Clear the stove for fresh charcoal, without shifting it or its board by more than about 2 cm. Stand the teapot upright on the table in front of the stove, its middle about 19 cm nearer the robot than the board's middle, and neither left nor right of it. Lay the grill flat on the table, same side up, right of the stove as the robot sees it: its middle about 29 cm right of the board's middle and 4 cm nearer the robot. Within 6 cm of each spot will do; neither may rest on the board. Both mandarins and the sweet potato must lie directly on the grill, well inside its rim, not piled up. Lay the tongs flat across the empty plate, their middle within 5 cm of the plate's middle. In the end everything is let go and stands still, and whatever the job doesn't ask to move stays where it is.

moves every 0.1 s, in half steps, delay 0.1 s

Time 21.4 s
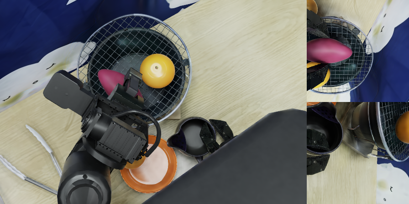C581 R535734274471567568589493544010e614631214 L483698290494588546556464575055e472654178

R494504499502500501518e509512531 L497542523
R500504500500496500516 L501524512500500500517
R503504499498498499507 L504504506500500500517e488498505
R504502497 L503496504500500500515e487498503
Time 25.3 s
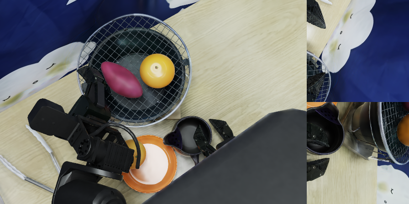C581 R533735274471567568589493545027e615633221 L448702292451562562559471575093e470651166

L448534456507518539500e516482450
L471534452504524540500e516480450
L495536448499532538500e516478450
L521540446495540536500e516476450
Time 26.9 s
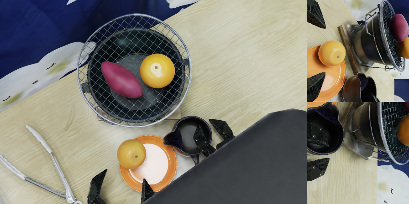C581 R533735274471567568589493545027e615633221 L484736247511551585594522475093e479636139

L500500496
hold
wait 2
R506474488 L501512521
R514450473 L506526541
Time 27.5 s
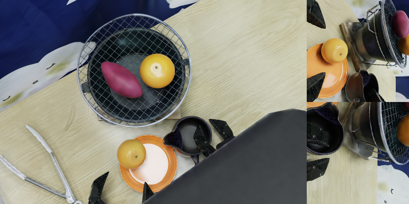C581 R533734274471567569589493544027e616632220 L485737246512552585594522473093e480637139

R522438457491502518500 L513534563
R528438449483506534500 L514538570
R528454463478506543500 L511534566
R518470478476506548500 L510528556e484532554
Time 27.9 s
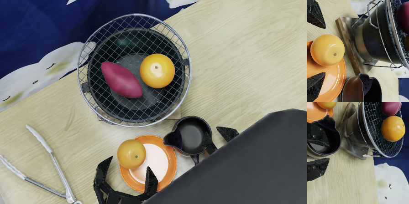C581 R536722267461565565590513541027e625624220 L487743257512552585594522473093e480643148

R508476502477508549500 L506516532501500498461e478518531
R498478508478508547500 L503504513502502501461
R489476517477508549500 L500502500500500500466
R487476521477508549500 L503502499500500500481
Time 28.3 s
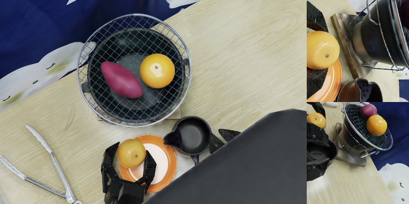C581 R535716267441558557580552530027e631619223 L487746262512551585594522473073e478646154

R482476527479508550500e505498512 L503502499500500500483
R478474529479508550500e500504509 L503502499500500500483e484500501
R479474532477508549500 L501502498500500500483e480500499
R477474533478508552500
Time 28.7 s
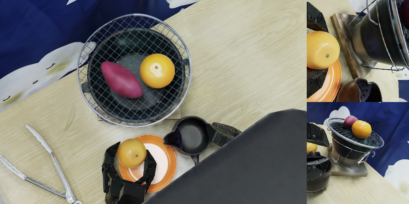C581 R532711271426542552556582513027e632619226 L488746262512551585594522473072e477646154

R476474535479508550500
R474476534479508550500
R478478529484506541500
R485484526489506530500
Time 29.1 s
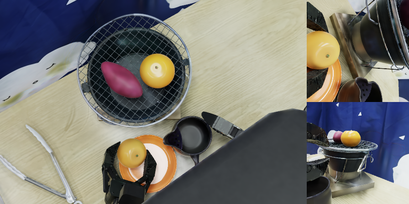C581 R527706276417522551523597496027e630623230 L488746262513551585594522473072e476647154

R490490515495504515500e488512496
R495498506 Le487500498
Le489500499
hold
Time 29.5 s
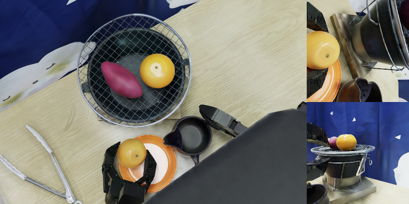C581 R525705279416516552514599492027e629625231 L488746262512551585594521474072e475646154

hold
hold
R487502509502500505500 L497476492
R473504518506500510500 L496452485
R462502526509500513500 L498418486502500496490
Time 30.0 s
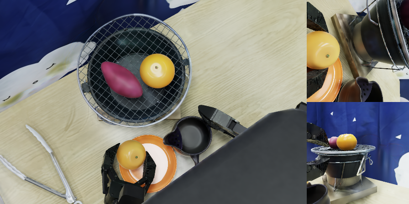C581 R524705280416514552512599493027e627627231 L487744261512552584594522473072e474645151

R458504526509500513500 L501400489501500494490
R461504525507500513500 L506378505500500487490
R463502524505500512500 L512366520499502479490
R477500515504500506472 L511352535499502475490
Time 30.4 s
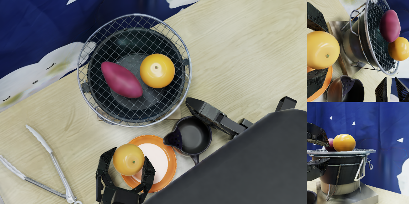C581 R517707284415504553503600498027e620634232 L487726259516554582595514472072e472636139

R490498506503500504472 L511352537497502474490
R498498499502500501480 L513354554498502472490
R496498500500500500494 L507362566498502472490
R500500500500500500494 L500500500500500500490
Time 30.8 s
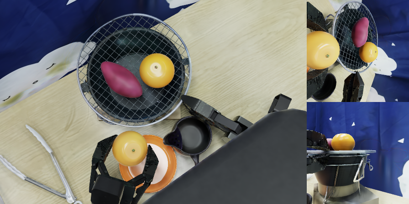C581 R516707285415502553502600499007e618636233 L491706263527556578596495471072e471631134

R500500500500500500494 L500500500500500500490
L528560449475504487490
L506480510
L498484513
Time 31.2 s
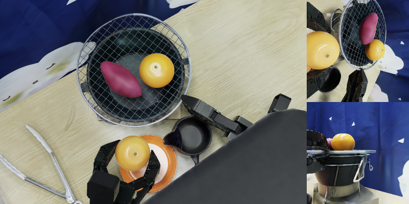C581 R516707285415502553502600499007e618636233 L492708261529560575595490471072e471632134

L502488510
L502488510
L502464523503490490490
L502442537501482480490
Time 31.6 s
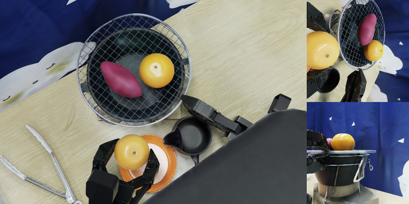C581 R516707285415502553502600499007e618636233 L492706262529559575595489472072e472632135

L496422552499476475490
L491414558498474472490
L491414576499476475490
L490428587497480479490
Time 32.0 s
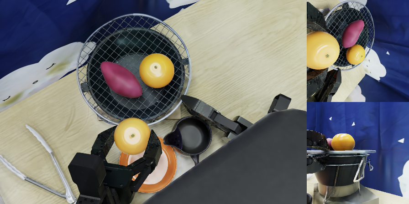C581 R516707285415502553502600499007e618636233 L492693271528556578595470488072e480637140

L490454618496492487490
L488476644495502493490e464586674
L489492660495510497490e434568697
L487504659492516503490
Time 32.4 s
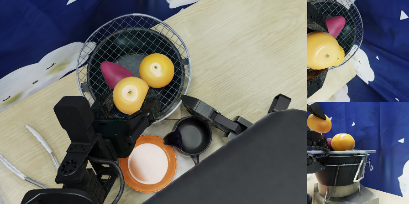C581 R516707285415502553502600499007e618636233 L492688293531559575591460494072e481650165

L491512641492514503490
L496512623494512499490
L499530582496508500490e446488585
L496540556e447488547
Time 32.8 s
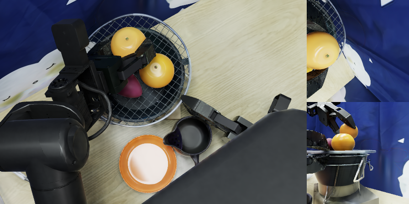C581 R516707285415502553502600499007e618636233 L491691318538562568590459488072e472654196

L493554528496502503490
L498552517
L500528509499502502519
L499512502499500502519e487498500
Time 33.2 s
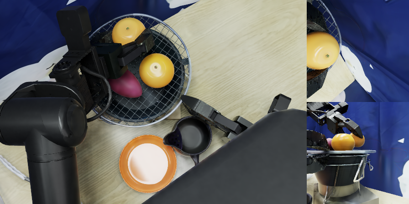C581 R516707285415502553502600499007e618636233 L490700324538564567590459487073e465652201

L498500504502500501517e487498500
L497502501502500501508
hold
hold
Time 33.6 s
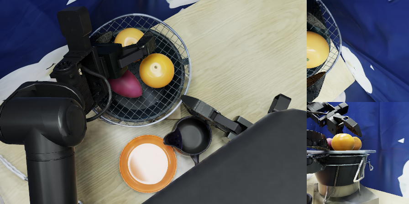C581 R516707285415502553502600499007e618636233 L490701324538563567590459487091e464652201

hold
hold
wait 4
L494482490
L488462480
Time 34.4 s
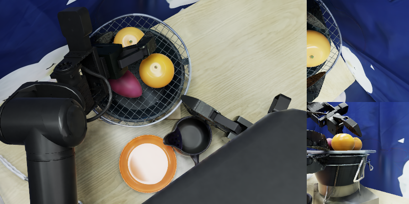C581 R516707285415502553502600499007e618636233 L490701324538563567590459487091e464652200

L467444459502492505489
L453436438502486510489e488504440
L444446416504478515469e496504411
L429458406504472522474
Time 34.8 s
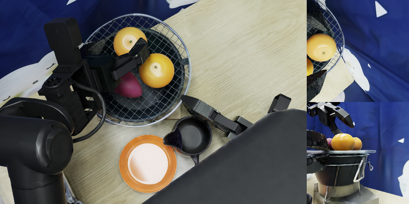C581 R516707285415502553502600499007e618636233 L484690314530564570593464493081e464653192

L444468402502474519463
L448470409502474519475
L459478430502480514476e504484417
L471486447502486510486e490482435
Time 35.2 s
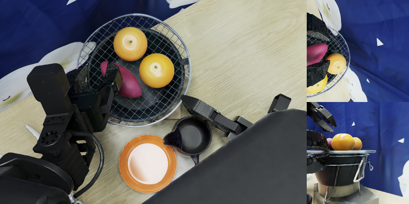C581 R516707285415502553502600499007e618636233 L472683297508565575597478510044e468652174

L480494474501492507491
L494498490
hold
hold
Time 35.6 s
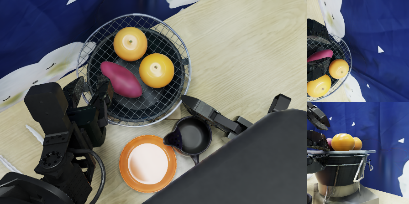C581 R516707285415502553502600499007e618636233 L469681292502565576597481514033e467651166

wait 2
L488508501501496498500e504500497
L466532496499488497500e518498487
L437568482495476497500e536496473
L414598461494466499500e552490459
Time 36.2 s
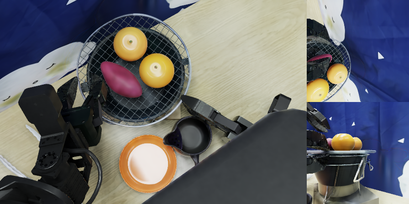C581 R516707285415502553502600499007e618636233 L464685292497565576596481520032e470650164

L405624432491464504500e565482447
L406642397487468509500e572476442
L423646369482474513500e574468441
L442640348480482517500e572462442
